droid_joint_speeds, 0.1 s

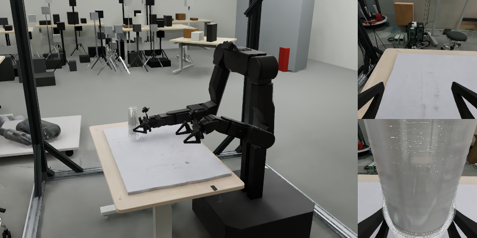R joints -16 2 3 -72 -2 -3 7, 583 -202 93, 99 0 -16, 0 -100 1, 71. L joints -1 -5 3 114 6 1 -42, 446 239 191, 95 2 -32, 3 -100 3, 99. Camera 984 1690 847, -32 -88 -34, -94 34 0

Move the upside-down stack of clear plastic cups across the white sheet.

[0.07, -0.08, 0.12, -0.10, 0.01, 0.08, 0.04, 0.33, -0.01, -0.02, 0.00, 0.04, 0.01, -0.02, -0.01, 0.01]
